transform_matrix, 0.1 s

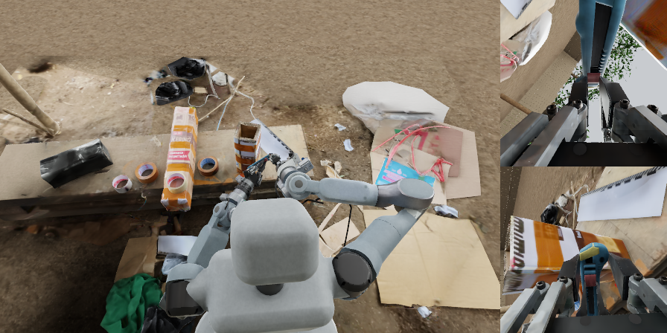R 552 -93 217, 82 18 -54, -40 -49 -77, 33. L 538 -56 207, 80 -59 -3, 40 50 77, 13. Camera -139 46 1186, 56 -3 -83, -8 -100 -2
right matrix: 0.411 -0.403 0.818 0.552 -0.851 -0.492 0.184 -0.093 0.329 -0.771 -0.545 0.217; gripper: 0.033
left matrix: 0.441 0.399 0.804 0.538 0.633 0.496 -0.594 -0.056 -0.636 0.771 -0.034 0.207; gripper: 0.013

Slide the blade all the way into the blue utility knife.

right matrix: 0.410 -0.404 0.818 0.552 -0.851 -0.492 0.184 -0.093 0.329 -0.771 -0.546 0.217; gripper: 0.000
left matrix: 0.444 0.400 0.802 0.539 0.634 0.492 -0.597 -0.064 -0.633 0.773 -0.035 0.210; gripper: 0.000
